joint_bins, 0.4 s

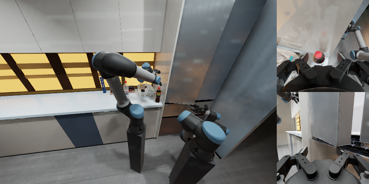R joints -219 64 -73 -161 31 -8, 581 -275 -26, 15 98 9, 99 -16 0, 85. L joints -198 -106 132 -152 -109 23, 451 157 285, 43 -48 -76, -74 -67 1, 85. Camera -460 52 666, 81 32 -49, 37 -93 0

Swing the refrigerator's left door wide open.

134 116 147 121 130 128 254 128 128 128 128 128 128 254
